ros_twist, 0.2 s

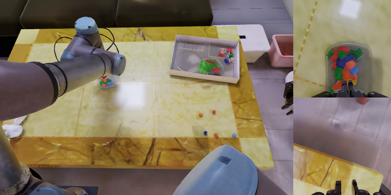R 316 -456 203, 0 0 -100, -95 -31 0, 19. L 582 251 41, 0 0 -100, 29 -96 0, 4. Camera 1 -1 857, 49 5 -87, 2 -100 -4

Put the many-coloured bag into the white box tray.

right_twist: {linear: {x: 0.000, y: 0.000, z: 0.000}, angular: {x: 0.00, y: 0.00, z: 0.00}}
right_gripper: {position: 0.020}
left_twist: {linear: {x: -0.001, y: 0.001, z: 0.012}, angular: {x: 0.00, y: 0.00, z: 0.00}}
left_gripper: {position: 0.000}
